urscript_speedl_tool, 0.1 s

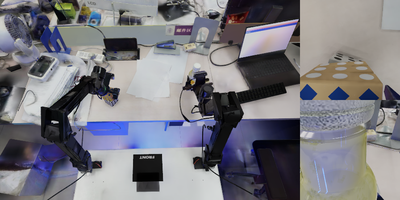R 233 853 615, -16 16 97, 99 -1 16, 61. L -254 864 512, 10 94 33, 97 -1 -25, 87. Camera 951, -2 88 48, 100 2 0

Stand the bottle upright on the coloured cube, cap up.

speedl(in_tool([0.000, 0.000, 0.000, 0.00, 0.00, 0.03]), a=5) # right
rq_move(196) # right
speedl(in_tool([0.000, 0.000, 0.000, 0.00, 0.00, 0.00]), a=5) # left
rq_move(0) # left
